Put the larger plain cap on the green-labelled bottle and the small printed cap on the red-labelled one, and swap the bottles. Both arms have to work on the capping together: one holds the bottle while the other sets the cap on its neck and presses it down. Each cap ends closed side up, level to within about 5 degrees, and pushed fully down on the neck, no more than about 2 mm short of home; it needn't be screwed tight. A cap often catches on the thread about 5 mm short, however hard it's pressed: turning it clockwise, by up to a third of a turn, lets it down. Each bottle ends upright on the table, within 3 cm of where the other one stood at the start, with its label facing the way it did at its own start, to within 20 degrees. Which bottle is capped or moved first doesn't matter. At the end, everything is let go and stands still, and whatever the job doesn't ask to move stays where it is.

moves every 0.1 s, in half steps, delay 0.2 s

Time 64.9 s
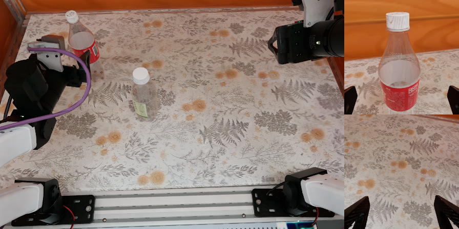C561 R560602349483572567597500524069 L436630372516511598599501484090

done
